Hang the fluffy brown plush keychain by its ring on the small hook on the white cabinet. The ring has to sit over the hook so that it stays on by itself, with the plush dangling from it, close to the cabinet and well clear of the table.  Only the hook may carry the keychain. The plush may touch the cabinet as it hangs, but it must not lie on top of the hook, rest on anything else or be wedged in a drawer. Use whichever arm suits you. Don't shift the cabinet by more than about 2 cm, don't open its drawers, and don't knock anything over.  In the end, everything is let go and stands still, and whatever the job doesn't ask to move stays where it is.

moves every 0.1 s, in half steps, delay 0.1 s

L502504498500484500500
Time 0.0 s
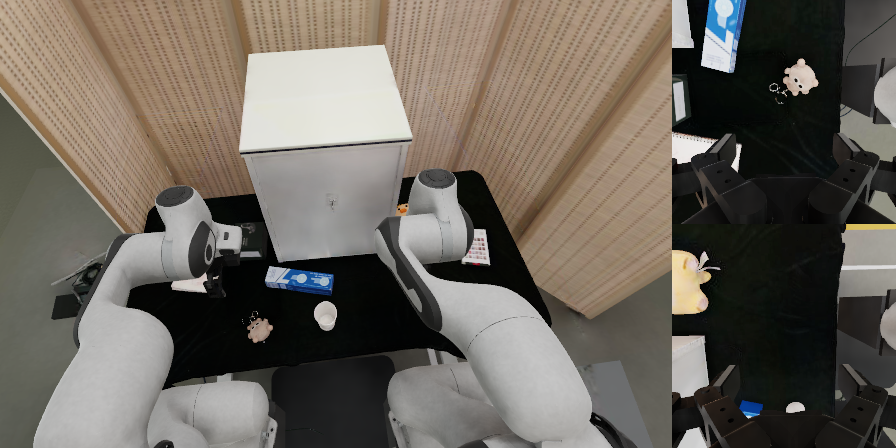C555 R546711360502600496510496401085e556624245 L420712350500600495509495401085e432623237

L502508498500468502500
L503516495500442502492
L505524493501424504492
L504532491501414504487
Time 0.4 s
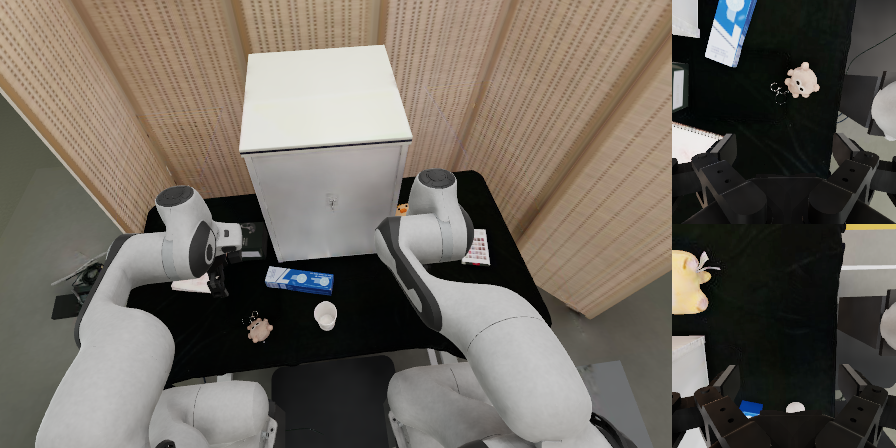C555 R546711360502600496510496401085e556624245 L421712350500600495530495405077e433623237

L504542487503410506494
L503548485503408506490
L503552483503406506495
L503554481503406504490
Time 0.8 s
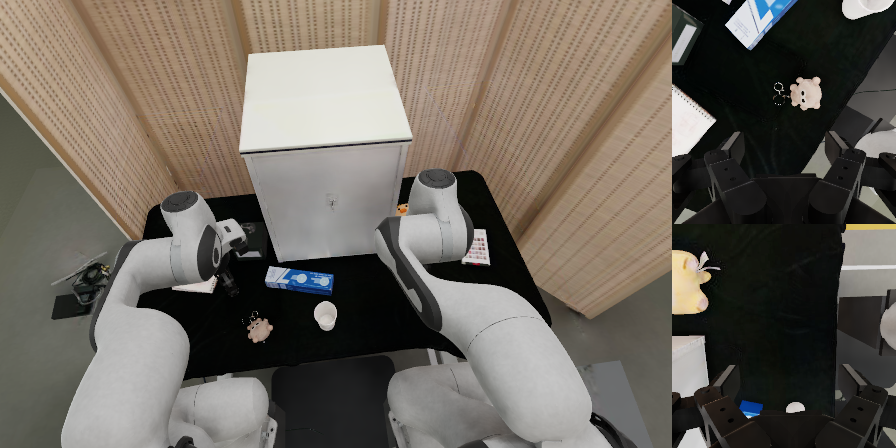C555 R546711360502600496510496401085e556624245 L422717350500600495569496428067e438623238

L501554482503406504495
L501558482503406506490
L499560482503406506495
L499566482503406506490
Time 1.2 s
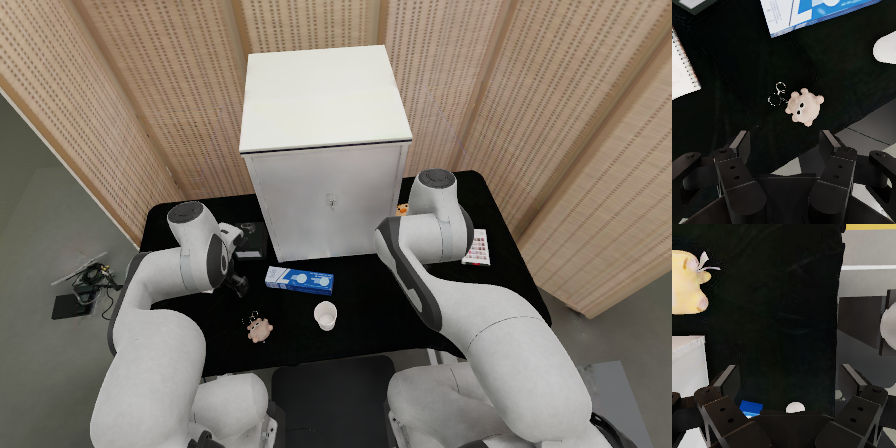C555 R546711360502600496510496401085e556624245 L423724349501600496594498467057e444623239

L499570482503406506495
L499574482503406506493
L497580482503406504500
L497586484503406504500
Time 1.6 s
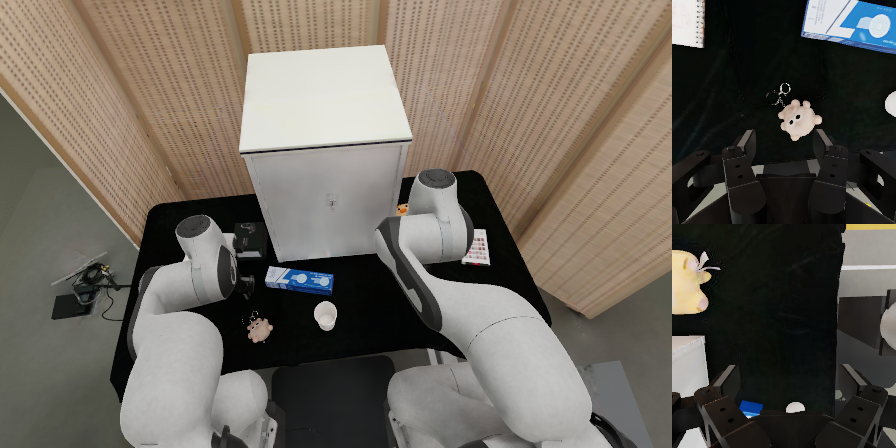C555 R546711360502600496510496401085e556624245 L424733347501600498599500514050e449624241

L497592484501406504500
L498598486500406502500
L500604488498406500500
L500610488498406498500
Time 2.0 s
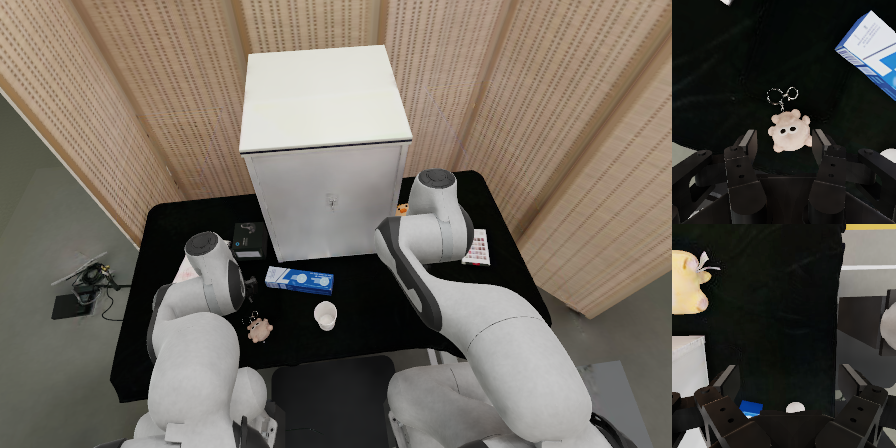C555 R546711360502600496510496401085e556624245 L424744346500600501582500557050e451623247

L500616488498406498500
L500606490498420498500
L502596489497432496500e472474625
L503574493497450496500
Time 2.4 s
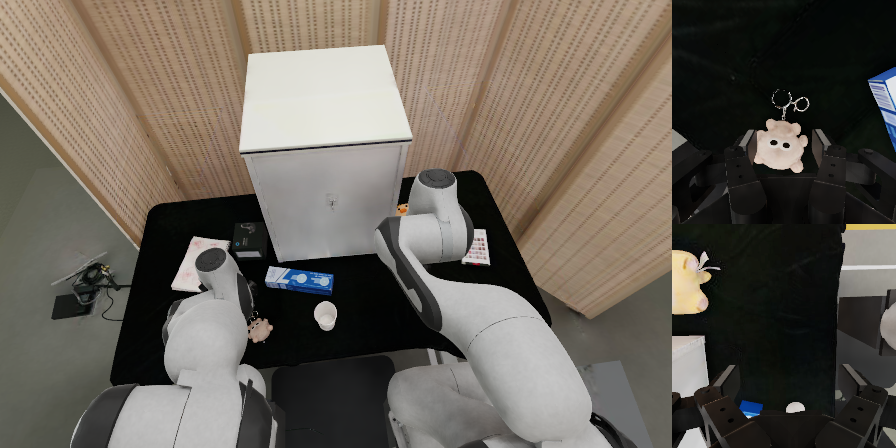C555 R546711360502600496510496401085e556624245 L424758345499600501552499586050e450620259

L501556494497462496500
L501536496498476498500
L502520498498486498500
L504512499500492498500
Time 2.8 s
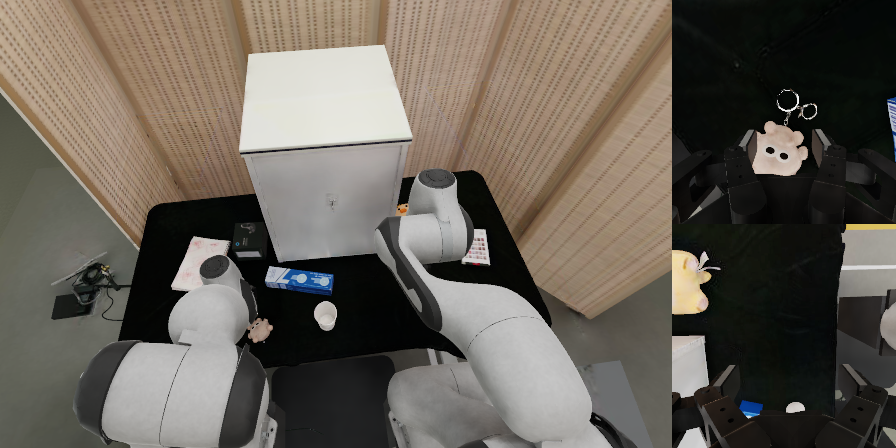C555 R546711360502600496510496401085e556624245 L424764344500600500539500592050e448618268

L502508502500494498500
L502508502500494498500
L502508502
L502508500
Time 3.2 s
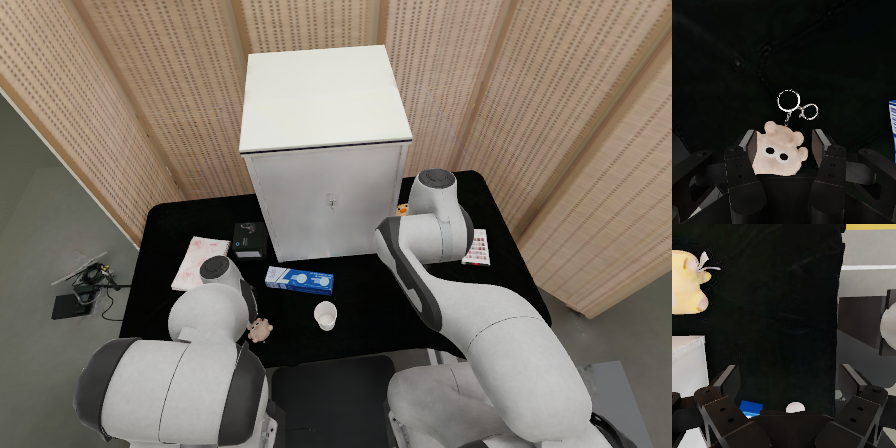C555 R546711360502600496510496401085e556624245 L424764344500600500538500593050e448618269

L502508500
L502506502
L502502502
hold
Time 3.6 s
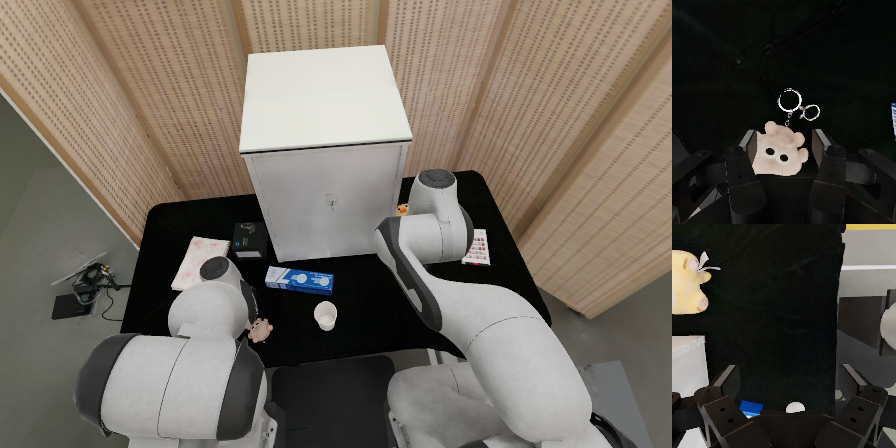C555 R546711360502600496510496401085e556624245 L424765344500600500537500593050e447618270

hold
hold
hold
hold
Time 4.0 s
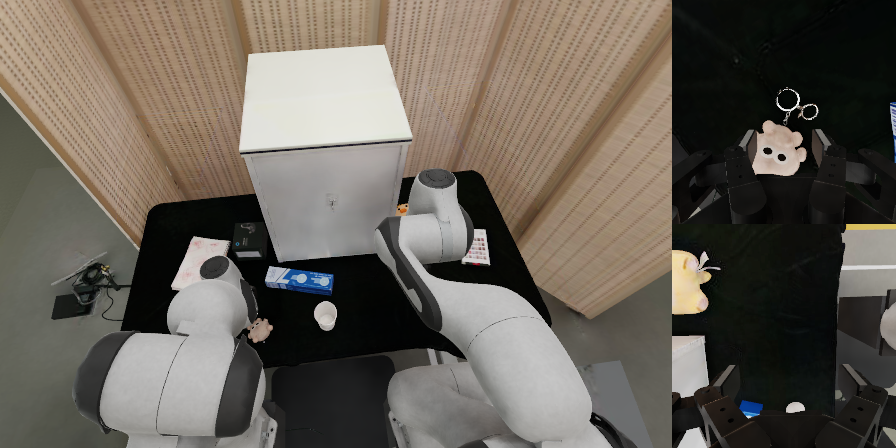C555 R546711360502600496510496401085e556624245 L425765345501600500537500593050e446618272

hold
L487514506
L474530515
L471548517
L476560514
L490562514
L502556512497502492500
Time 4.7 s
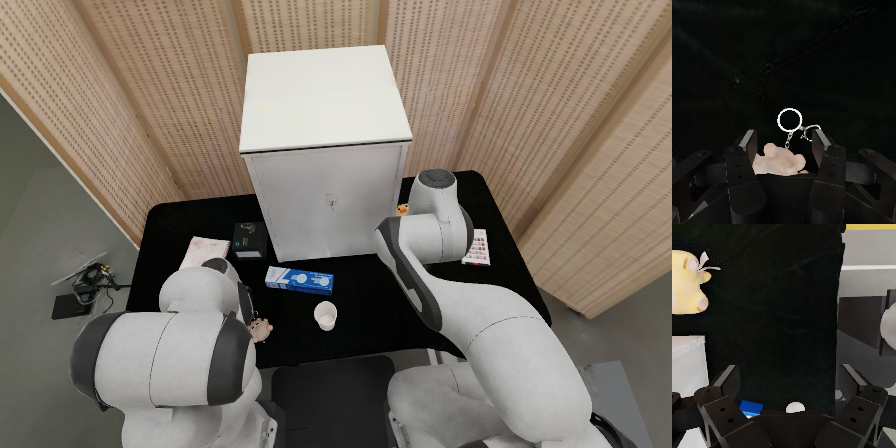C555 R546711360502600496510496401085e556624245 L419771346497600501536501593050e439617281

L508538511499502492500
L508530509499502494500
L505524505
L502522502
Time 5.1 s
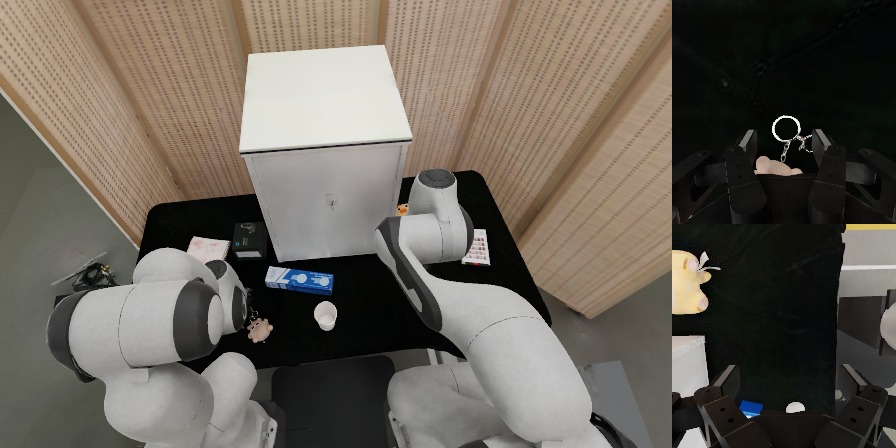C555 R546711360502600496510496401085e556624245 L419776348500600500536500593050e428618290

L502522500
L500520498
L502520498
L506520499
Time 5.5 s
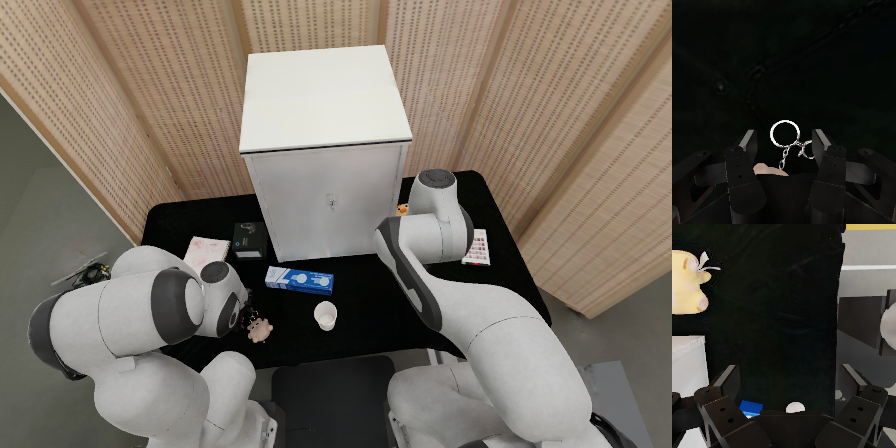C555 R546711360502600496510496401085e556624245 L419778348500600500536500593050e420619293

L508516499
L508510499
L506506499
L502504498
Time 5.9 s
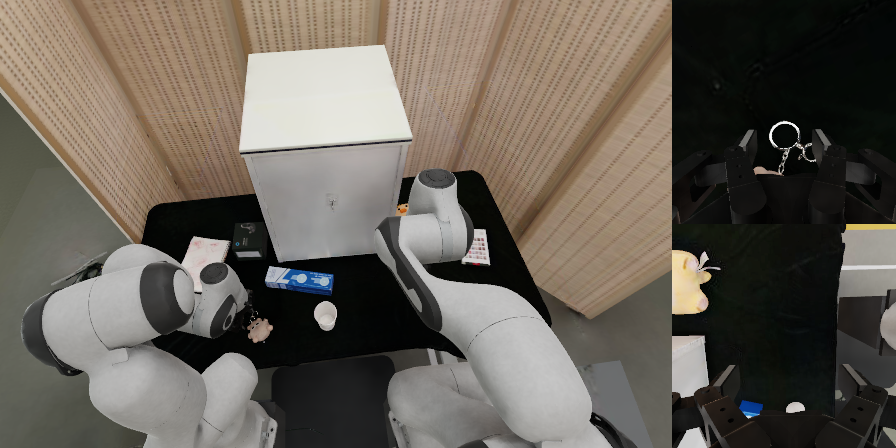C555 R546711360502600496510496401085e556624245 L419780348501600500536500593050e417620295

hold
hold
hold
hold
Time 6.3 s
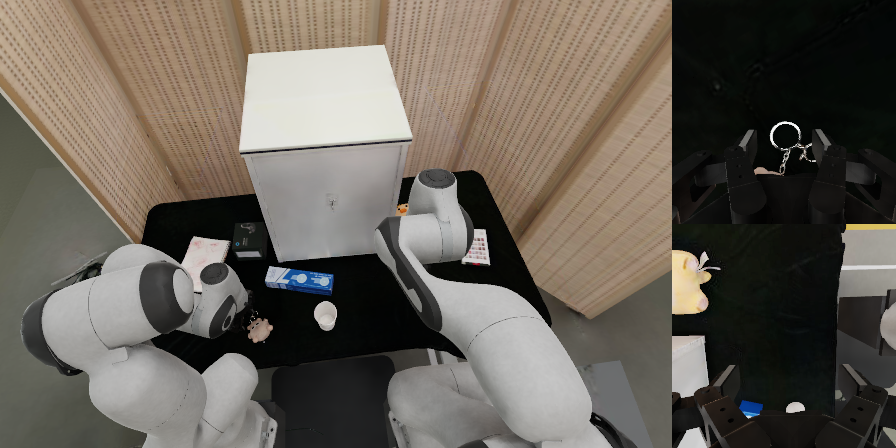C555 R546711360502600496510496401085e556624245 L419780348500600500537500593050e416620295

hold
hold
hold
hold
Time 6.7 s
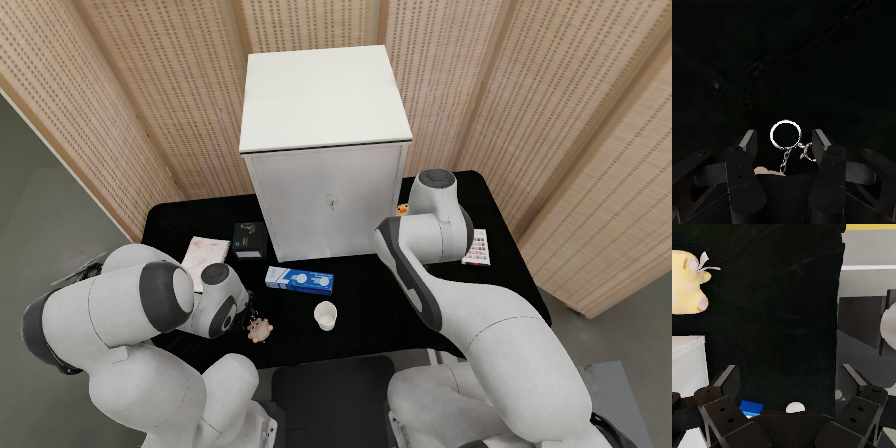C555 R546711360502600496510496401085e556624245 L419780348500600500537500593050e416620296

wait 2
L500504500
L500506500
L500508500
L502508502
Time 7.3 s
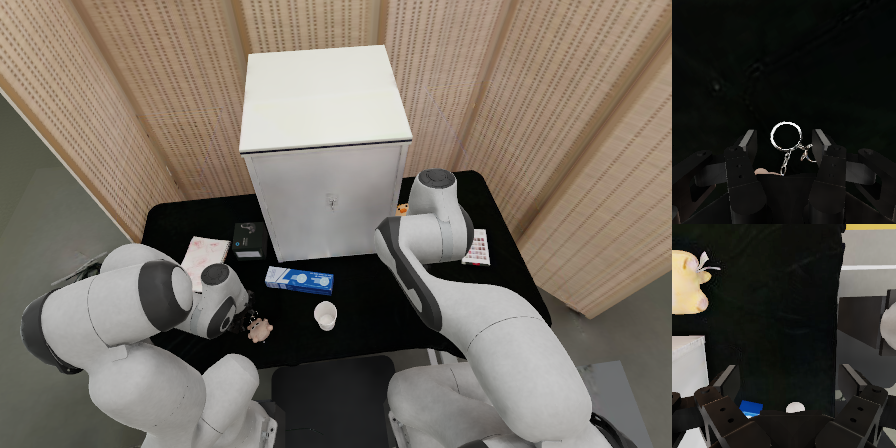C555 R546711360502600496510496401085e556624245 L419781347500600500537500593050e416621296

L502506502500498500460
L502504502500498500460
L500500500500500500460
L500500500500500500461
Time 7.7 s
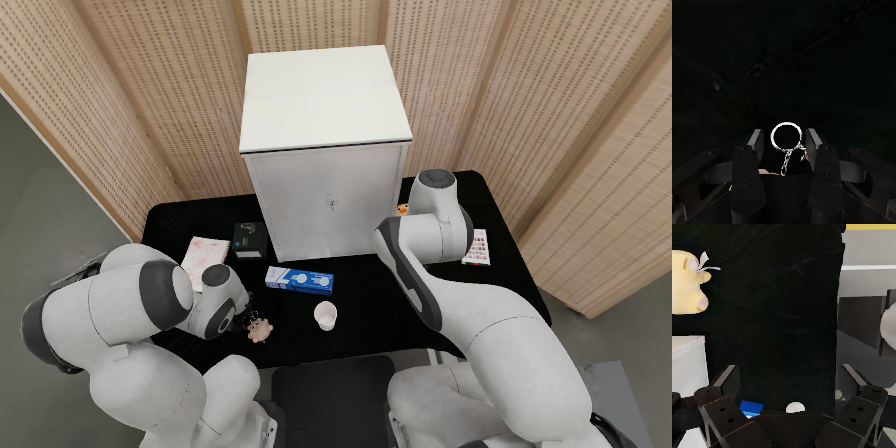C555 R546711360502600496510496401085e556624245 L419780348499600501537500593034e416621296

L500496498500500498470
L500496498500500498470
L500472498500500500470
L499450496
